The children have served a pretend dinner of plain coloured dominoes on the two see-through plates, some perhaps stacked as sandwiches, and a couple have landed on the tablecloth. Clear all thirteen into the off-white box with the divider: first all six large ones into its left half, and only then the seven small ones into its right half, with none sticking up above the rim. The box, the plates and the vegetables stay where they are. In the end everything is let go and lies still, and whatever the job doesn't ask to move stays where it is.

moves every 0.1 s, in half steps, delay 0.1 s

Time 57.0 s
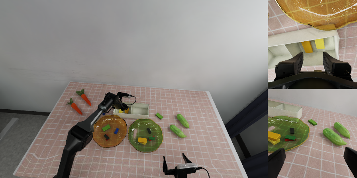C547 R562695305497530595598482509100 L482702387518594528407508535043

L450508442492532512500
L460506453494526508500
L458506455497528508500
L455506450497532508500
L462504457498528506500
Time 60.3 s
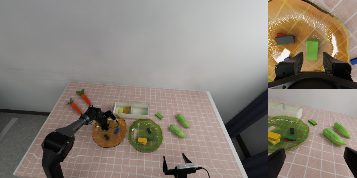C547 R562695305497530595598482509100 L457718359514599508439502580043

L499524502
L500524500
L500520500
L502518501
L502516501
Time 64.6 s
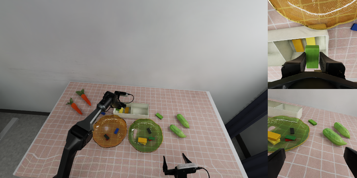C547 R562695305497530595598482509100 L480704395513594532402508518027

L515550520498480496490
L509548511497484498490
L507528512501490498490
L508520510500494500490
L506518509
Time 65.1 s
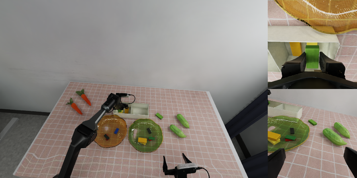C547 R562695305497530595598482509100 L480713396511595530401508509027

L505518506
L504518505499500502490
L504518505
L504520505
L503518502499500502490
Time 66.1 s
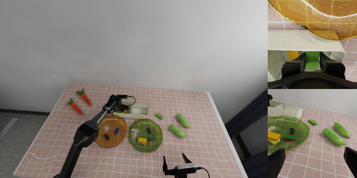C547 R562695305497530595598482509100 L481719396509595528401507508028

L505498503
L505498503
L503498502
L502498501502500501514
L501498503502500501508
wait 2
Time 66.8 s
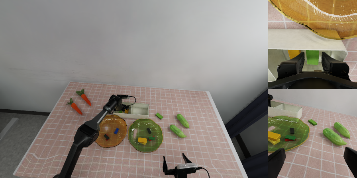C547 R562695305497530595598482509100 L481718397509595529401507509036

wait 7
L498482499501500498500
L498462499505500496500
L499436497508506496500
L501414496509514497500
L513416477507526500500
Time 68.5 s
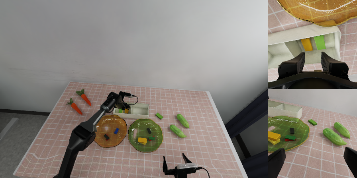C547 R562695305497530595598482509100 L487702388516594530408503538036

L546504430493550507509
L544506433494550505509
L542508432494552505505
L542508432494552505500
L541508433495552504500
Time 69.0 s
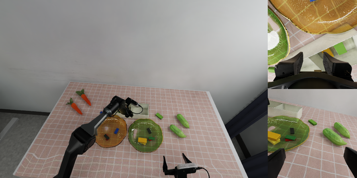C547 R562695305497530595598482509100 L496704375520596520426501567044

L541506433495550504500
L540506431496550502500
L540508431496552502500
L541508429497552501500
L542508432498552499500
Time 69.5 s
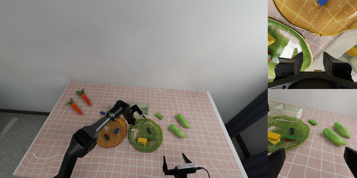C547 R562695305497530595598482509100 L504707363523597510453501588044

L543508430498552499500
L546506432499552497500
L549506429499550494500
L547506428500550493500
L533502448500534493500
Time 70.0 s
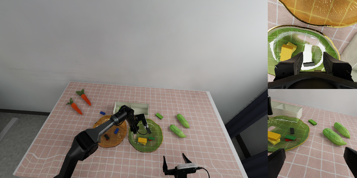C547 R562695305497530595598482509100 L514710348525597500489502599044

L530502453502530494500
L529500457502526494500
L528500456500526493500
L527500458499524494500
L522498464499518494500
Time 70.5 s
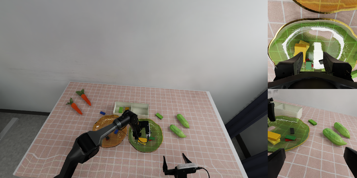C547 R562695305497530595598482509100 L519712342527596497505502600044

L518498471501514496500
L514498473501510496500
L513498475498508496500
L513496477498508496500
L513496477498508496500
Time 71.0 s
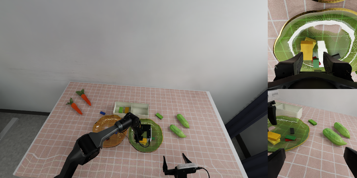C547 R562695305497530595598482509100 L521713338528596496512501599044

L512496479498508496500
L510496482498506496500
L505496486
L502496489
L501496491
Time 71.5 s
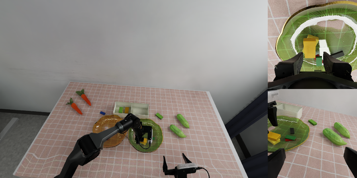C547 R562695305497530595598482509100 L522713336529596495514501599044

L501496491
L501496491
L502496494
L501494496
L501496498
hold
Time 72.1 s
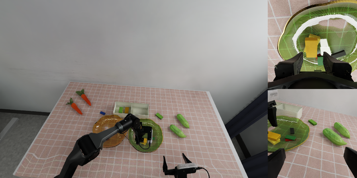C547 R562695305497530595598482509100 L523712335530595494515502599044

hold
hold
L501514498
L501524496
L501530496501500503500
L502522497
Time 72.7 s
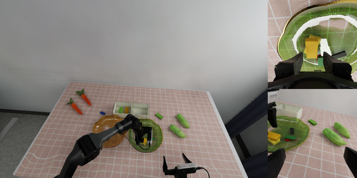C547 R562695305497530595598482509100 L523714335530595494515501599044

L501520498
L497526501
L497532501
L497534501
L497534501
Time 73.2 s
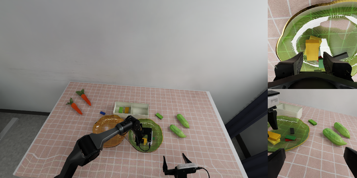C547 R562695305497530595598482509100 L523717335530595495515500599044

L497528501
L498520499
L498514499
L498512499
L498512499
L498512499
L498512499
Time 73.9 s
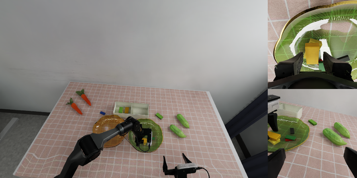C547 R562695305497530595598482509100 L523719335529595495515501599044

L500508500499500502478
L500504500499500502478
L500500500500500500489
L500500500500500500494
L500500500500500500494
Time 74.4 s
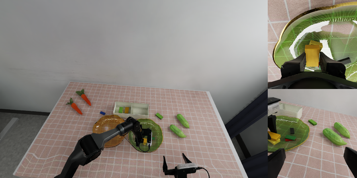C547 R562695305497530595598482509100 L523720335529596494515501599029

L500500500500500500494
L500500500500500500504
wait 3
L500482500500500500490
L500462500
L494438508500486500490
L489418517499474502490
L476416542502462501490
L464420563502456501490
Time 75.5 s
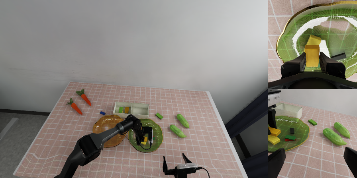C547 R562695305497530595598482509100 L523711336529596496506503600028

L455440580503452502490
L451456590503450502490
L464472563502464501490
L464484560502466501490
L462492566502462501490
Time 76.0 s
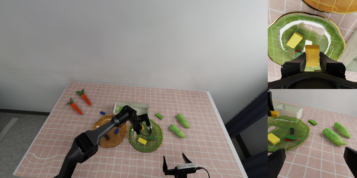C547 R562695305497530595598482509100 L516703350528596505477501597028

L458494575501454498490
L455492583502450497490
L453490587503448495490
L457488587506450495490
L459488588507450493490
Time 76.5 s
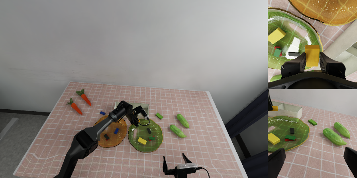C547 R562695305497530595598482509100 L509703365526595514448502585028

L459486588508450491490
L458486590507450490490
L457486592508450488490
L456488593509452487490
L454490592511452488490
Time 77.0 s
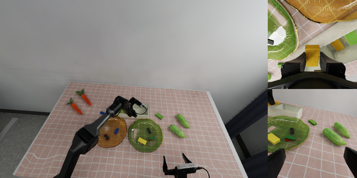C547 R562695305497530595598482509100 L502702381526593525423504564028

L465490568508466491490
L468500565508468491490
L468510568510468490490
L474508555508474491490
L479520541506476495490
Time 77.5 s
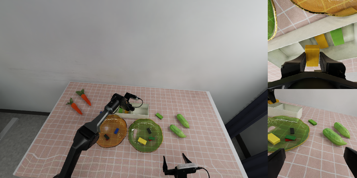C547 R562695305497530595598482509100 L496705393525591533411507545028

L485528529502480497490
L490532522501480498490
L489528517500486500490
L489524512499490502490
L493520510
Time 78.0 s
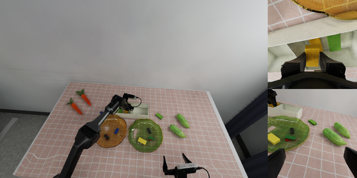C547 R562695305497530595598482509100 L494713396522592534407509535028

L493516510501496503490
L493512510
L493508510501498503490
L495506511
L494508508501498503490
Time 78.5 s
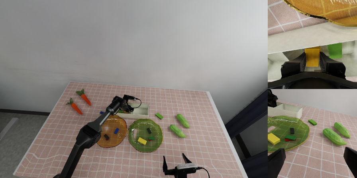C547 R562695305497530595598482509100 L494717396521592533407509535028

L493504507
L493498507501498503504
L493492507
L494490505
L492490504
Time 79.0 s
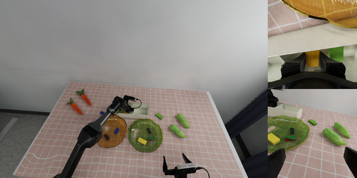C547 R562695305497530595598482509100 L494719396520593531407508535028

L491490506
L494490505
L495492504
L499492502501500498514
L500494500501500498508
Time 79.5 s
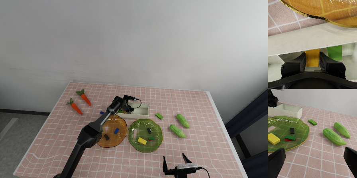C547 R562695305497530595598482509100 L494718397519593532406507534033

L500494500
hold
hold
hold
hold
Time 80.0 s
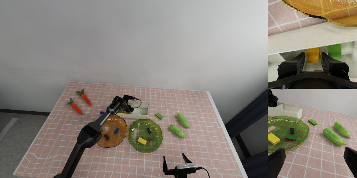C547 R562695305497530595598482509100 L493718397519593532406507534037

hold
hold
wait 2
L500482500503500499500
L500464500507500497500
L501444498509508497500
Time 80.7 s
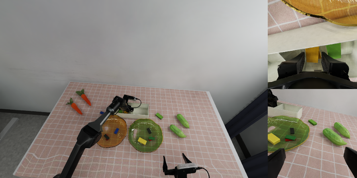C547 R562695305497530595598482509100 L493716397520592533406508534037

L504432498511514498500
L510434482508526503500
L517442465504536508500
L526460445498542513500
L531474434497546515500
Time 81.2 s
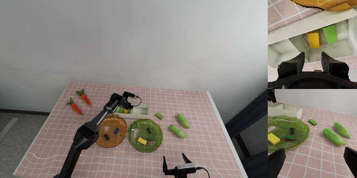C547 R562695305497530595598482509100 L494703394523591535413503549037

L538490427494548515500
L540502423493550514500
L536512426493550514500
L535516427494550513500
L533516431495550511508
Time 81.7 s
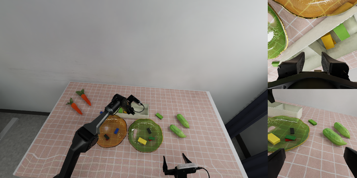C547 R562695305497530595598482509100 L501702381525593525434497575037

L533516431495550511508
L534514433496550509500
L533514431494550508500
L533516431495550507500
L531516429495550507500
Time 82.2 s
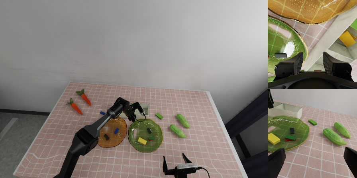C547 R562695305497530595598482509100 L507704369527595515463496593044

L531516429495550507500
L533514431495550504500
L532516428496552502500
L532516428496552502500
L534516426497552501500
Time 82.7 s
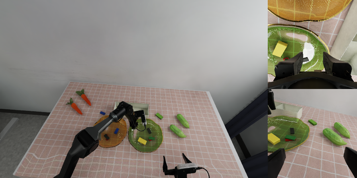C547 R562695305497530595598482509100 L512707357528596505496496600044

L535516427497550501500
L535520424496550499500
L535520424497550498500
L525516442496536499500
L521516451496530499500
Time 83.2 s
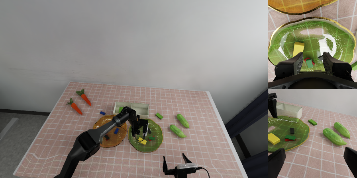C547 R562695305497530595598482509100 L518710344529596495529496596044

L519518458496524499500
L518522456494524501500
L517524458494522501500
L514522466494518501500
L510526471493514503500
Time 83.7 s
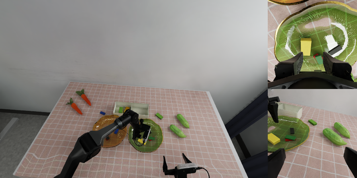C547 R562695305497530595598482509100 L521711339529595491541496591044

L507528476492510504500
L506532477491510506500
L506530477491510506500
L509528477491510506500
L507520478492508504500
